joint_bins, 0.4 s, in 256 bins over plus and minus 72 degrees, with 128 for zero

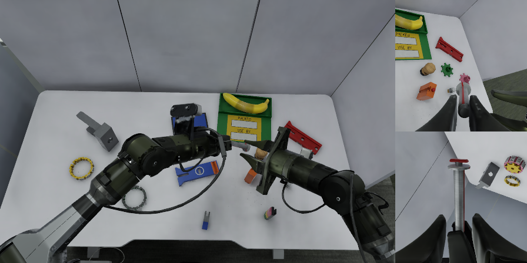R joints 26 68 -64 31 41 105, 284 -91 357, 56 65 -52, -81 29 -51, 24. L joints -42 86 -86 -21 41 -25, 302 -37 364, 42 -71 -57, -31 -70 64, 11. Camera 17 27 952, 46 0 -89, 3 -100 2

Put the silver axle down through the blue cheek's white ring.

128 128 128 128 128 128 62 128 128 128 128 128 128 0
